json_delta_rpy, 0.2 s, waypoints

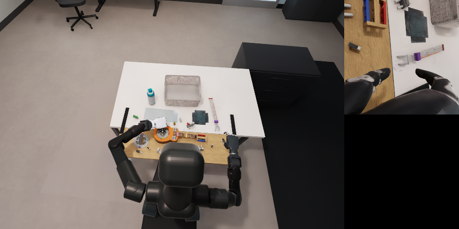R 428 -323 177, 62 33 -71, 77 -7 64, 35, tips -17 92 168, -16 149 178, -33 104 137, -39 104 115, -53 104 115. L 515 138 90, 12 4 -99, 18 -98 -2, 14, tips 42 112 146, 41 157 144, 50 116 106, 63 116 91, 86 113 82. Camera -88 29 1286, 52 3 -86, 8 -100 2

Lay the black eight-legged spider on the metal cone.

{"right": {"rotation": {"roll": 0.0, "pitch": -0.1, "yaw": 0.1}, "grip": 0.62, "thumb": {"thumb_x": 0.0, "thumb_y": 0.5, "thumb_z": -0.1}, "index": {"index_x": 0.0, "index_y": -0.1, "index_z": 0.0}}, "left": {"position": {"x": -13.0, "y": -0.4, "z": -4.4}, "rotation": {"roll": 0.1, "pitch": 1.3, "yaw": -1.9}, "grip": 0.00, "thumb": {"thumb_x": 0.0, "thumb_y": -0.3, "thumb_z": 0.1}, "little": {"little_x": 0.0, "little_y": 0.0, "little_z": -0.1}}}
